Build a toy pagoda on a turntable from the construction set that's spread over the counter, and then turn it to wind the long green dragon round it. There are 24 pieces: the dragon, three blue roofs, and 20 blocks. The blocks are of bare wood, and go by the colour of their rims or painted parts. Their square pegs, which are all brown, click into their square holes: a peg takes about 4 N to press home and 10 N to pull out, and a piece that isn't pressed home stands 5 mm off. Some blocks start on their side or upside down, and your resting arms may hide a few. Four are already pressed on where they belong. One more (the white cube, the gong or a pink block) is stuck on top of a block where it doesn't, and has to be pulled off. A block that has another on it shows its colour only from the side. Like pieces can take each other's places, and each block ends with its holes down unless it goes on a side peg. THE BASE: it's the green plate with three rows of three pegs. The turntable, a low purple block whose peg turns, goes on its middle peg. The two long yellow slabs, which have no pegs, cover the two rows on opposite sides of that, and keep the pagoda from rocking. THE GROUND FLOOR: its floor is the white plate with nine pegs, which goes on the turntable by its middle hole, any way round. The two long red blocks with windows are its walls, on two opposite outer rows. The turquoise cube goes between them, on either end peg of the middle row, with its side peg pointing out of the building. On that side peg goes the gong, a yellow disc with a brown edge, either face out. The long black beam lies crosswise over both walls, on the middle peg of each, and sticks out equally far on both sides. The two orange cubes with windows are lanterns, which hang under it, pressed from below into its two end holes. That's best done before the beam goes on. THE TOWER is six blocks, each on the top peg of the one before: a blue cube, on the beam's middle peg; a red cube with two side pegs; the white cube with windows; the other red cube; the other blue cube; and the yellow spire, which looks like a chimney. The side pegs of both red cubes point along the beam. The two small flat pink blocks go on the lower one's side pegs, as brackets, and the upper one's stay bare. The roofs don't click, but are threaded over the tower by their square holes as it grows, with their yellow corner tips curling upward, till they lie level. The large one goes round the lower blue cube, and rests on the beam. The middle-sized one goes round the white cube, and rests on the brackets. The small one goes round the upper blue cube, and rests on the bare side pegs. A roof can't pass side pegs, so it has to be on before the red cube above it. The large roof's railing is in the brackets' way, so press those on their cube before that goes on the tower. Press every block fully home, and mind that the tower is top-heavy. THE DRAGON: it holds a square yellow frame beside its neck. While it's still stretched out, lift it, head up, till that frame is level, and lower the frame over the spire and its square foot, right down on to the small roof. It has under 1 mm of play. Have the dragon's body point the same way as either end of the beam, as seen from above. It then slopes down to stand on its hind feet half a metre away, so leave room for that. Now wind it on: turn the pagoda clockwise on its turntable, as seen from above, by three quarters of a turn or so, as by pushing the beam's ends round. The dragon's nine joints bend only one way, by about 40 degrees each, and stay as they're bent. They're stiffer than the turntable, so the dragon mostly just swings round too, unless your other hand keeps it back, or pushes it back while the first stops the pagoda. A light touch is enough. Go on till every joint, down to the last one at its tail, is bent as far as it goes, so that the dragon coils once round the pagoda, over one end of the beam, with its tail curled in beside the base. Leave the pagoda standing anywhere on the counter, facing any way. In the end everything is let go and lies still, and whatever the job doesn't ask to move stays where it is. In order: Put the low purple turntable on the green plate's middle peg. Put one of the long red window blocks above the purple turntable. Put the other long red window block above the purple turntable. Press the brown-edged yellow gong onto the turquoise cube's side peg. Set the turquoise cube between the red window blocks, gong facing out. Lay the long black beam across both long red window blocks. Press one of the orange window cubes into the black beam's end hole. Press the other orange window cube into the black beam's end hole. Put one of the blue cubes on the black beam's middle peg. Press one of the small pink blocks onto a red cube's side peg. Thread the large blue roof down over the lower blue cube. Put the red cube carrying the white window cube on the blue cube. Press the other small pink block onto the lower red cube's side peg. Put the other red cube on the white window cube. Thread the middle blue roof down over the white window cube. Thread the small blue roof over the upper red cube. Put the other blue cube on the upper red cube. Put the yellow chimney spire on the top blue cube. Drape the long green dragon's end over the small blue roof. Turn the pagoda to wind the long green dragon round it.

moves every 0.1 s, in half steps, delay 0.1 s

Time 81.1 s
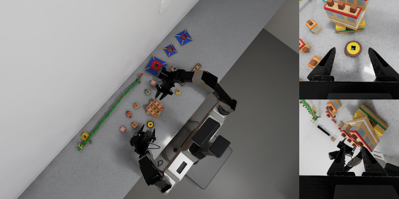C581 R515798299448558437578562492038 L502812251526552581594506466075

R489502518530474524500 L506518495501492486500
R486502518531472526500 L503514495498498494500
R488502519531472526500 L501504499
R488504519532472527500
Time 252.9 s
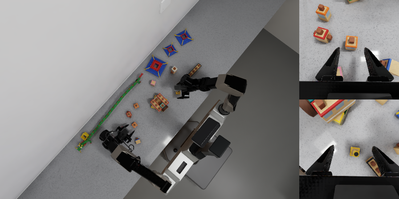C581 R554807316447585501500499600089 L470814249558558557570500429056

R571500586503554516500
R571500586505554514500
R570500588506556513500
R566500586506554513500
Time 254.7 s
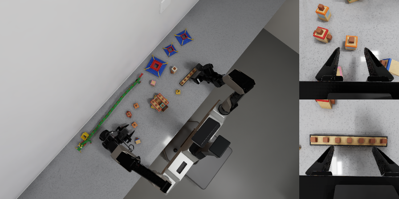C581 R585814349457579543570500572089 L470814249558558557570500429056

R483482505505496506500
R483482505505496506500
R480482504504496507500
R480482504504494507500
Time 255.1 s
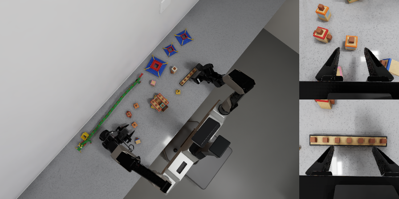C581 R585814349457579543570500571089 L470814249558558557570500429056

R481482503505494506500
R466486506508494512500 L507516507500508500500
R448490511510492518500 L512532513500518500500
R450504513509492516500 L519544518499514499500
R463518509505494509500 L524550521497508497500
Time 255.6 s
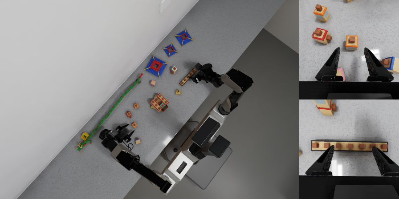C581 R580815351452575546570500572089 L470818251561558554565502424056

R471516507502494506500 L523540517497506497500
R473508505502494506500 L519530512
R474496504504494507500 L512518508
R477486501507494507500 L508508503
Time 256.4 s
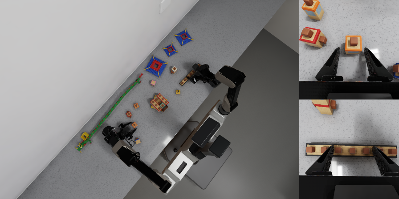C581 R579820352453576545569501572089 L473824253563557552564501423056

R480482502504494507500 L506502500
R480482502505494506500 L504500502
R480482502505494506500 L504500502
R480482502504494507500 L504500502
R480482502504494507500 L504500502
R480482502504496507500 L504500502
R480482502504494507500 L504500502
R480482502505494506460 L504500502500500500460
R480482502505494506460 L504500502500500500460
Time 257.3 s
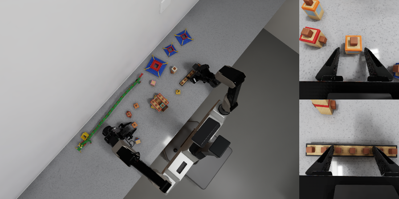C581 R579820352453576545570501572077 L473824253563557552564500423042

R480482502504494507460 L504500502500500500460
R480482502504494507460 L503500503500500500470
R480482502505494506460 L503498503500500500470
R480482502504494507490 L503498503500500500470
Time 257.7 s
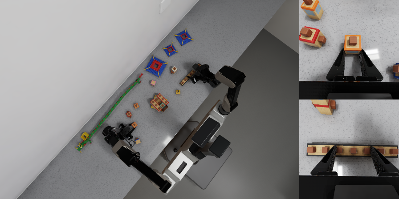C581 R579820352453576545570501572077 L473824253563557552564500423031

R480462502504494507490 L503480503
R480442502505494506490 L503460503
R480428502507494507490 L503444503
R475420508508494512490 L501438504
R476440506506494510490 L501460504
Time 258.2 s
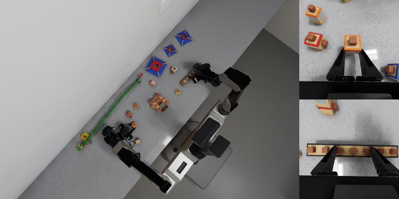C581 R580813351454577544570501572077 L474817253564557552564499423031

R477462507508496509490 L501482504
R480476504507496507490 L501494501
R480480502505494506490
R480480502504494507490
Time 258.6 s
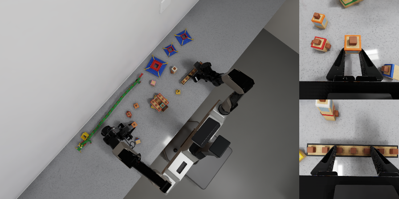C581 R579811351453576545570501572077 L474814253563557552564500423031

R480480502505494509490
R480478502505494509490
R480480502504494507490
R480480502505494506490
R480480502505496506490
R480480502505496509490
R480480502505494509490
R480480502504494507490
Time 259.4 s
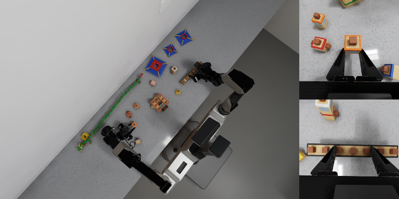C581 R579811351453576545570501572077 L474814253563557552564500423031

R479478503504494507490
R480480502504494507490
R481478503507494507490
R481478503507494507490
R470466484504484507490 L516488518
R457450466505472509490 L532474533500496500490
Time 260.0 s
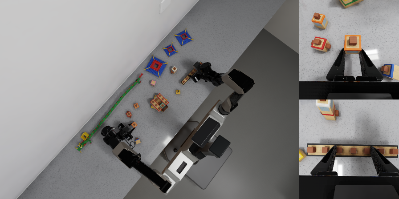C581 R579811350453577543568501573077 L474814254563557552565499424031

R444430449506462510490 L556456557504496502490
R437420441506456510490 L572440569504496502490
R433414431506452510490 L586434582507496502490
R431408425506448510490 L594434588508496503490
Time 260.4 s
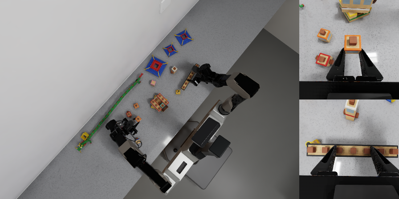C581 R572802339444577529547501588077 L485805267559557557570498429031

R426402416505444512490 L594448585507498505490
R423398410503442513490 L593456581507498505490
R423398405503440513490 L582472571507498502490
R425400404503440513490 L574482562506500500490
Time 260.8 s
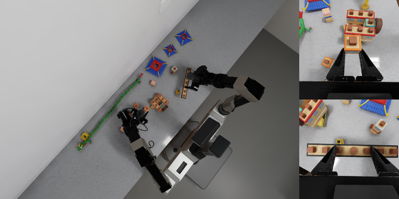C581 R561788322437577507512501599077 L500797283556556561574501433031

R426404402503438513490 L567492558503498500490
R426408402503438513490 L567496561501496501490
R428420401499440511490 L554488546
R429424400499440511490 L541480528
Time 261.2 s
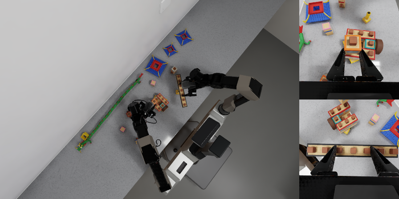C581 R549775305438576482473501596077 L512795293553556563576502435031

R432434400499440511490 L519476512
R434440398499442511490 L508476506
R440460409498448510490 L504486502
R448472418498454510490 L501494501
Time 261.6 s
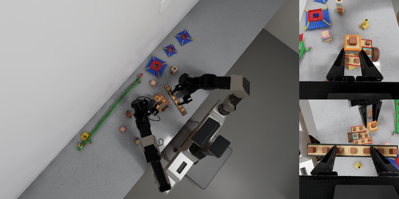C581 R538769288449576460440501580077 L514791295554556563575502434031

R458492435498464510490
R464502441498468510490
R478496463497482508490
R489482478497492508490
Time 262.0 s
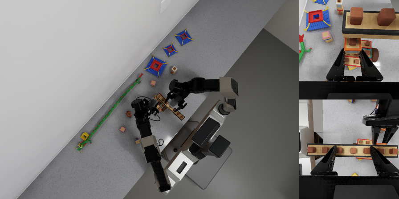C581 R532773279457577452426501567077 L514790295554556563575502434031

R495472488498496510490
R495470488498496513490
R495470488497496511490
R497470487498496510490
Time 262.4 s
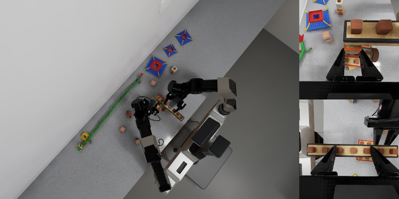C581 R532773279457576452426501567077 L514791295554556563575502434031

R495472488498496510490
R494474487498496510490
R495474488498496510490
R495474488498496510490
R494474487498496510490
R494474487498496510490
R497474487497494511490
R495474488497496511490
R495474488498496510490
R494472490498496510490
R495474488498496510490 L501492499500500497490
R495476488498496510490 L503484497498502494490
R495474488498496510490 L500480497
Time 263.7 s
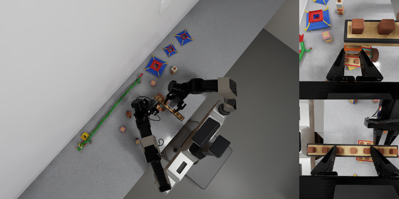C581 R532773279457576451426501567077 L515790294555556562575500434031

R495474488498496510490 L497482503
R495474488497496508490 L503490500
R495476488497496508490 L506492500
R496476490498496510490 L503494503
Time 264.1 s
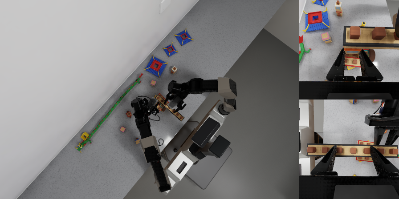C581 R532773279457576452426501567077 L515787294555556562575499434031

R496476490498496510490 L498494507
R496476490497496508490 L496498504
R495474488497496508490 L492502500
R497474487497496508490 L496502496
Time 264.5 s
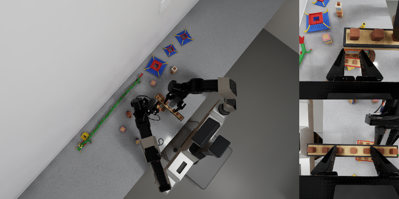C581 R532773279457576452426500567077 L515786295556556562575499434031

R497476487497496508490 L499500493
R497476487497496508490 L499498496
R497476487497496508490 L500498500
R496476490498496510490
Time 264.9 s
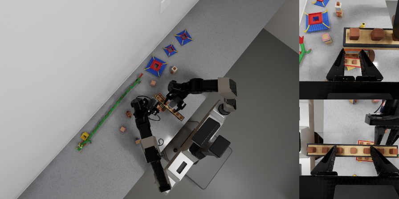C581 R532773279457576451426501567077 L515786294556555562575499434031

R496476490498496510490
R495476488498496510490
R495474488498496510490
R495474488498496510490
R495476488497496508490
R495476488497496508490
R495476488498496510490
R496476490498496510490
R495474488498496510490
R495474488498496510490
R495474488498496510490
R495476488497496508490
R501484489497498505490 L500486503506500500490
R508494491497498500490 L500472506510502502490
R510500491497498497490 L501460507513502502490
R513508491496498493490 L501450507515502502490
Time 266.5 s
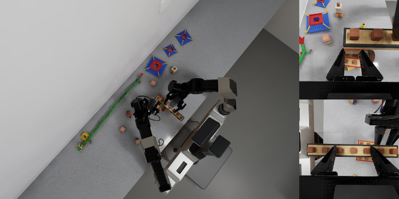C581 R532772279456576452426500567077 L515786295556555562575500433031

R512508489496496493490 L501454507513502502490
R511504488496496493490 L500458508513500502490
R511504488496498493490 L500462508513500502490
R511506488496498496490 L500464508513502502490
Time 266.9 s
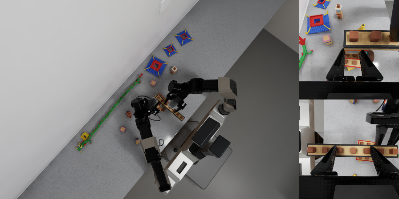C581 R532772279457576452426500567077 L515785295556555563575501433031

R501486486497496505490 L497490503504500502490
R492464488498496515490 L495514497496498501490
R491462490498496515490 L496516496
R491462490498496515490 L497516497494498500490
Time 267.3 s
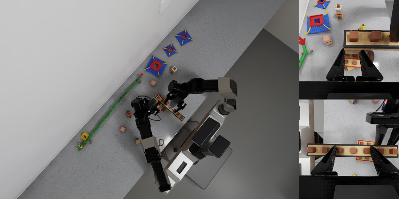C581 R533773279457576452426500567077 L515785295556555562575501433031

R492464491496496514490 L496512498
R494466490498496513490 L496508498
R495466488498496513490 L496510498
R494466490498496513490 L496510498
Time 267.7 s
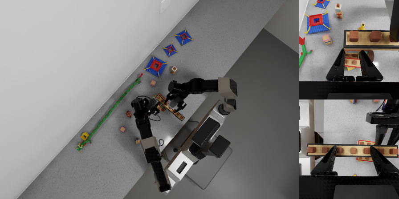C581 R533773279457576451425500567077 L515785294556555562574500433031

R495466491498496513490 L496510498
R495466491498496513490 L496510498
R495466491498496513490 L496510498
R495466491498496513490 L496510498
R495466491498496513490 L494510500
R493470493497496511490 L494510500
R495474491498496510490 L496512498
R495480491500498508490 L496518498
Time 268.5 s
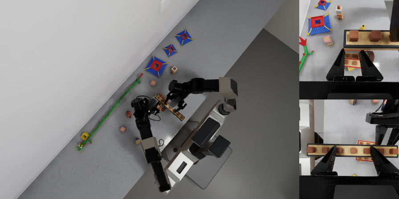C581 R533771279456575451425500567077 L515784295556554563574501433031

R495480491498498507490 L496518498
R495480491498498507490 L496520498
R495482491498498507490 L497520497
R495484491498496507490 L497522497494498500490
R495484491498496507490 L497522497494498500490
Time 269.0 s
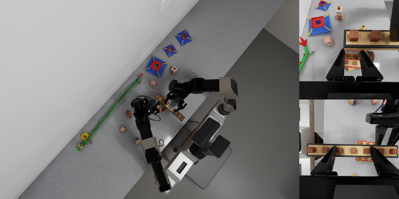C581 R533771279456575451426500567077 L515783295556554563574502433031

R495484491498498507490 L497522497493498501490
R495482491498498507490 L496522496493498501490
R495484491498498507490 L495522497493498501490
R495484491500498508490 L496522498493498501490
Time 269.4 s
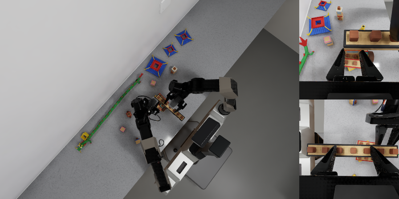C581 R533771279456575451425500567077 L515783295556554563575501433031

R495484491500498508490 L496522498494498500490
R496484493498496507490 L496522498
R496484493498496507490 L497522497493498501490
R495484491498496507490 L495522497493498501490
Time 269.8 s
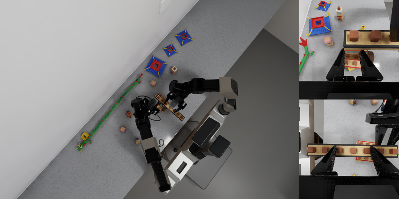C581 R533771279456575451426499567077 L515783295556554563574502433031

R495484491498498507490 L495522497493498501490
R495484491498498507490 L496522498494498500490
R495484491498498507490 L496522498494498500490
R498490491499498501490 L497506500499500501490
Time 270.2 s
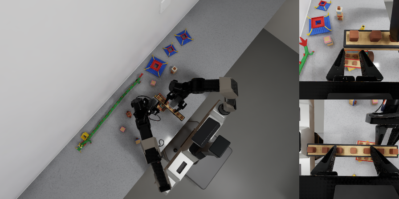C581 R533771279456575451426499567077 L515783295556554563574501433031

R500496492497498497490 L500488503504500502490
R503506492498498494490 L500474506507500502490
R506516492498498489490 L502464509510500502490
R506518492498498489490 L501472507510500502490
